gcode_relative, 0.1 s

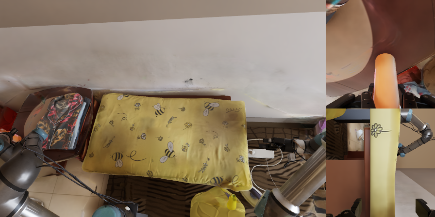R 461 -341 454, 5 100 0, 0 0 100, 88. L 384 1124 625, 42 55 -72, -80 61 0, 41. Camera 19 20 1687, 46 16 -87, 9 -99 -13

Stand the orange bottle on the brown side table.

T2 G91 G1 X-0.2 Y0.0 Z-1.1 A0.0 B0.0 C0.0 S2.4
